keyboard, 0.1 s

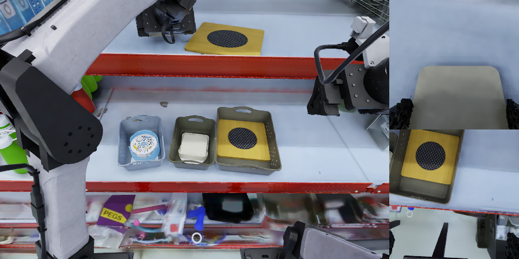R 262 239 282, -3 87 48, 100 1 5, 94. L -77 200 529, -29 57 77, 95 6 32, 80. Camera 548, 2 73 68, 100 -2 0

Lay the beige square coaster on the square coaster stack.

L> d4 r5 s13 e1 x5
